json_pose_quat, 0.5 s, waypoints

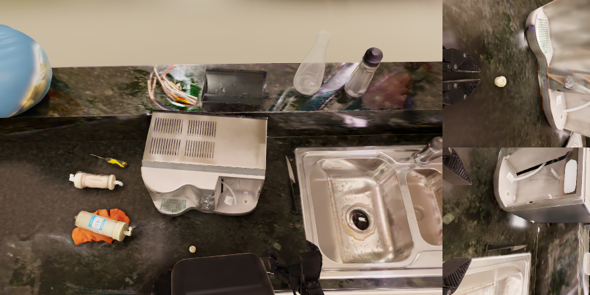R 268 -223 131, 80 13 -58, 14 -99 -1, 103. L 212 116 24, 72 -26 -65, -35 -94 0, 12. Camera 37 -3 1291, 44 -2 -90, -2 -100 1
{"right": {"position": [0.268, -0.223, 0.131], "rotation": [0.039, -0.887, -0.061, -0.455], "gripper": 0.103}, "left": {"position": [0.212, 0.116, 0.024], "rotation": [0.073, 0.893, -0.160, 0.414], "gripper": 0.012}}

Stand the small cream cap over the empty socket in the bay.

{"left": {"position": [0.254, 0.086, 0.036], "rotation": [0.076, 0.891, -0.159, 0.417], "gripper": 0.040}}
